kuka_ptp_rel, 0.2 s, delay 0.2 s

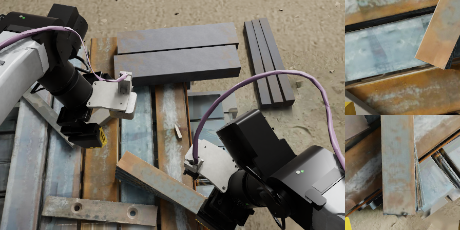R joints 36 83 60 -44 -9 -21, 247 -66 122, 21 35 -91, 86 -52 0, 72. L joints -11 119 105 -75 23 86, 383 141 128, -6 -38 -92, -99 12 1, 71. Camera 48 9 735, 50 1 -86, 1 -100 0

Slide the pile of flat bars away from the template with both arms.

L: PTP_REL {A1 -1.70, A2 1.02, A3 0.42, A4 -1.08, A5 -0.56, A6 3.95}
L: GRIP(72.3)
